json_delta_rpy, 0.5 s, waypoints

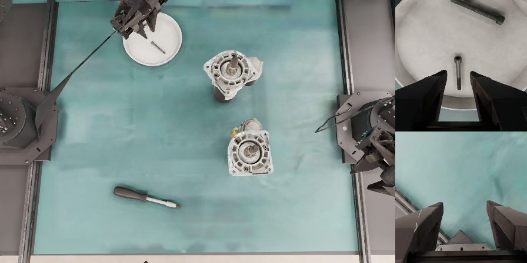R -139 -327 201, -29 30 -91, 71 70 1, 39. L 258 139 53, -11 -11 -99, 74 -67 -1, 21. Camera -164 13 799, 19 -2 -98, 1 -100 2

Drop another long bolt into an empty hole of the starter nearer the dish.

{"right": {"rotation": {"roll": 0.1, "pitch": 0.0, "yaw": 0.1}, "grip": 0.58}, "left": {"position": {"x": -8.2, "y": -6.1, "z": -37.6}, "rotation": {"roll": -0.6, "pitch": -0.6, "yaw": 0.5}}}
